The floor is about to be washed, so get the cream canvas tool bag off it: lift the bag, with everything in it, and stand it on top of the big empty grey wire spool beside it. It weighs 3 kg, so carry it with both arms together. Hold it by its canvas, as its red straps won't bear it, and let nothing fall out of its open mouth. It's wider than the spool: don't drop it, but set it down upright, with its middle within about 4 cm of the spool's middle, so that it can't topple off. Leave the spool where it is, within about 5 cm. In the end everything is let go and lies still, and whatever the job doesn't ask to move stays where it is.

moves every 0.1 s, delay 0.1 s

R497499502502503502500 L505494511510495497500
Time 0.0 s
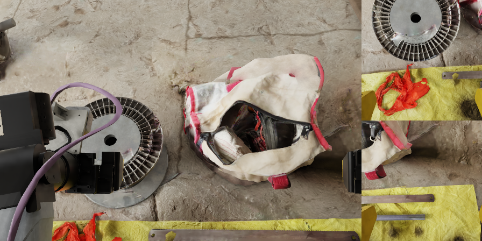C559 R572648313504588547600497495095 L447649318502589545600500495095

R494498505504505504500 L510488522520490494500
R489498507505509507500 L522484526528484488490
R484497507507511510500 L533477528534480482490
R479496507508513512494 L542474528537477475486
R477495507509515514494 L545472530538475468491
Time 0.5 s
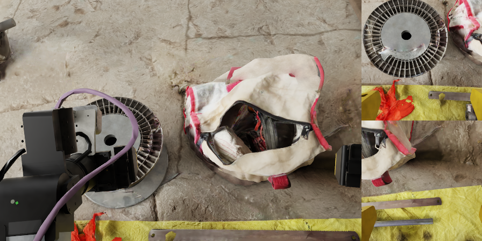C559 R569649315503587550599504489093 L455649322506578563599488505084

R476496508509516516493 L546472530538474461487
R477497509509518518500 L544471529538474456491
R478500510508519519495 L542470527537475450487
R478500511508519521500 L540468525537477446491
R480503512507519521500 L538468524534480443487
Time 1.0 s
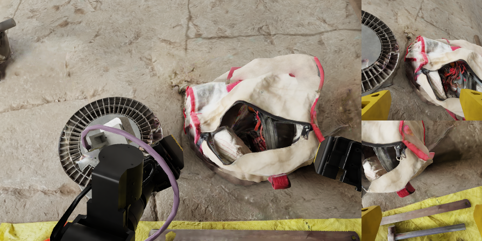C559 R559651318497582556593523472084 L478650328516547587581444515064

R481504512506518522500 L536468521532483441491
R481506512505517523495 L535475520526486443488
R482507512504517523495 L535485520521489445492
R484509512503516522495 L535495522512491449490
R485510512502515521500 L535500522505493452494
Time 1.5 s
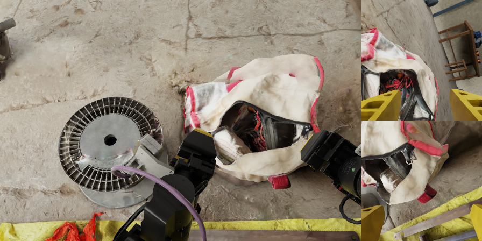C559 R553657321490579560577544454078 L496654335521516596532406509045

R487510512501514520500 L534500523501495455495
R487511512500512518500 L534500524500496457500
R489511512500511516500 L530498526500496460500
R490513512499509515500 L527496527501497463500
R491513511498507511500 L518497526501497472500
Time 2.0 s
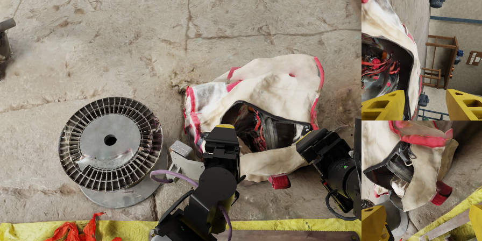C559 R550665325484578561556558441076 L512666345522515596485403519039

R492511509499504508500 L513499524502498480500
R494508506499502505500 L508497520502499488500
R494507503499501504500 L506497516502500492500
R495504503 L503492512503500494500
R495503502 L502489508503500495500
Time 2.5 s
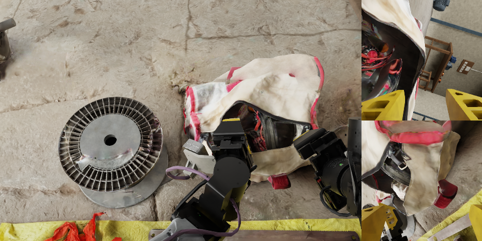C559 R549668327482578560550560437076 L516671350521515596473406521039

R496502501 L502488506503501496500
R496501501 L502488505503501496500
R496501501 L502488505503501497500
R496501501 L501488505503500497500
R496501501 L501490504503500497500
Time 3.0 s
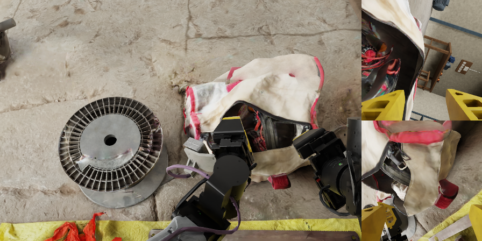C559 R549669327482578560549560437076 L516670351522514597471406520039

R498501500 L500495503
L500499501
hold
hold
hold
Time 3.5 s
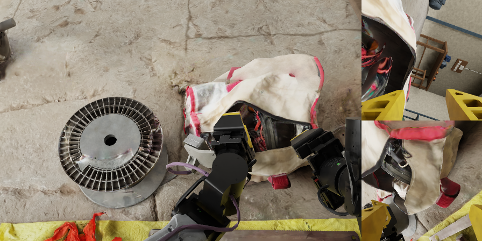C559 R548669327481578560549560437076 L516668352522512597469407518039

R498503508503500500500 L502502507
R496506516505500500500 L503503515501500500500
R494515523505500500500 L505507525
R493520527505500499500 L506511531
R493523527504501499500 L507512533
R493523527504501499500 L508511533
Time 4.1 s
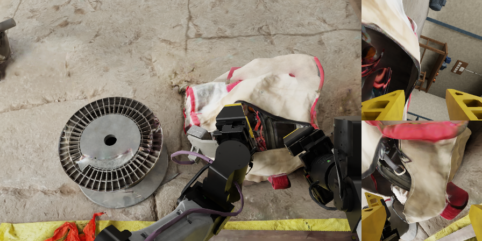C559 R545678333479577560550562439076 L518672362521512597468407518039

R495520526503502499500 L508508531501502501500
R497519524503502499500 L508507528
R498516519502502499500 L506505523
R499514515 L505506519
R500510511501502498500 L504505514
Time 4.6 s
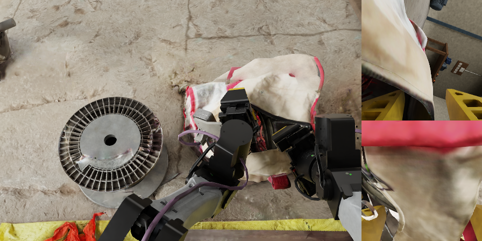C559 R543687340478577560549562439076 L521675373522511597467407518039

R501508507500502498500 L503504510
R502504505 L502503505
R502502503 L502502502
R503500502501501498460 L502502501499500502462
R502500502501501498460 L502502501499500502462
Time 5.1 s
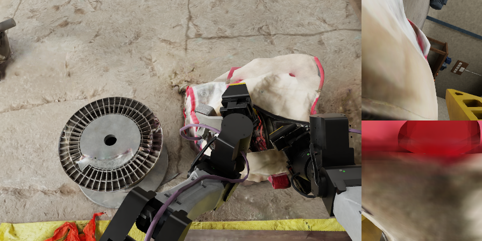C559 R542689342479578559549561438069 L522676376522511597467407518028

R503499503501501498460 L501503501499500503484
R503500503502498497460 L501500501500500500490
R503500503502497497460 L501500501500500500490
R502500503502497497460 L501500501500500500490
R502500503502497497490
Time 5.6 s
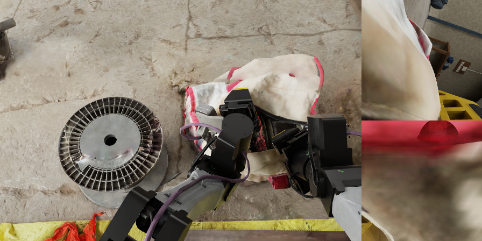C559 R542689341480578560546561435059 L522676376523512597470406518012

R502500503502496496490
R502500503502496496490
R502500503502496496490
R502500503502496496490
R502500503502496496490
R502500503502496496490
R502500503502496496490
R500486510508496497490 L502484499505500499490
R497471517514495497490 L504468498509500498490
R495458523519494498490 L505453497514501497490
R493444530525493498490 L507437496518501497490
R493445529525493498490 L506438496518501497490
R493445529525493498490 L505439497518501497490
R493445529525493498490 L504439497518501497490
R493445529525493498490 L504439497518501497490
R493445529525493498490 L504439497518501497490
R493445529525493498490 L504439497518501497490
R493446529524493498490 L504440497518501497490
R493447528524493498490 L503441497517501496490
R493448528524493498490 L503442498517502496490
R492449528524493499490 L504443498517502496490
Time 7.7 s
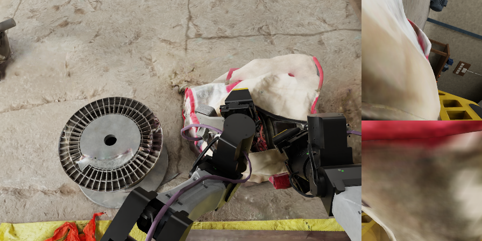C559 R543689342482578560545561434058 L522676376520512597470406518012

R492451527523493499490 L503444498517503496490
R491452526523492499490 L503446498516503495490
R491454525523492498490 L503448498516503494490
R492458524522493498490 L504452498515504493490
R493461523521493498490 L506455498514504492491
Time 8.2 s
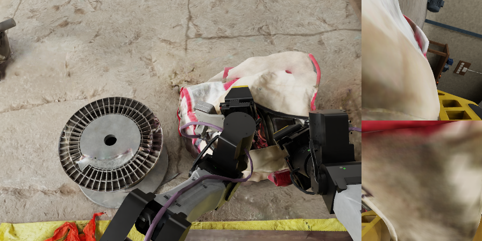C559 R543686343481577561545562436057 L521673376519510598474405515011

R493463523520493498490 L506459498513504492491
R493467522519494498490 L506464498512504492491
R493471522518494497490 L506469498511504492491
R494475521517494497490 L506475498510504492491
R494478521516494497490 L506479499509504492491
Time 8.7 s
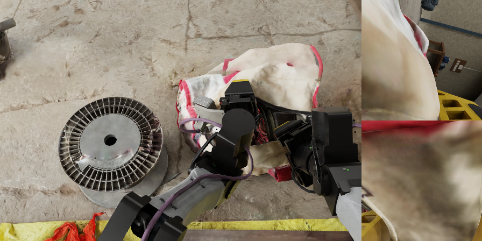C559 R543682343481574564545565438057 L521668376519506598474404511011

R494479521516494497490 L506479499509504492491
R494479521516494497490 L506479499509504492491
R500484517508496497490 L504477501505501493491
R507490514501499498490 L501475504502498495491
R510478514497501498490 L496460507501495496491
R511469514494501500490 L488447509500491497491
R507461515493503501490 L475433509501486497491
